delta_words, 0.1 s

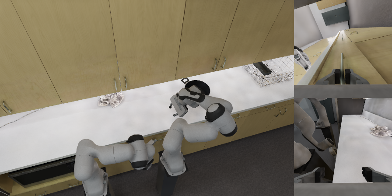R 210 1367 1020, -64 73 -24, -31 3 95, 76. L 73 1659 902, 74 -8 67, -8 97 21, 9. Camera 1541, 0 76 65, 100 0 0

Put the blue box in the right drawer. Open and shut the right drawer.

R up 7 near 4 tipleft 2 open 2 L left 9 up 2 away 27 tipnear 1 tipright 1 close 9
